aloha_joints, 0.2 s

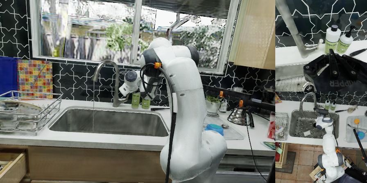R joints -14 23 -26 -102 -88 172 -76, 650 -459 159, 51 -71 -49, -81 -59 0, 0. Camera -127 486 473, 60 -77 -24, -77 -63 10
[-0.252, 0.393, -0.448, -1.778, -1.537, 3.005, -1.318, 0.00]

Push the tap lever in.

[-0.254, 0.398, -0.448, -1.773, -1.534, 3.006, -1.319, 0.00]
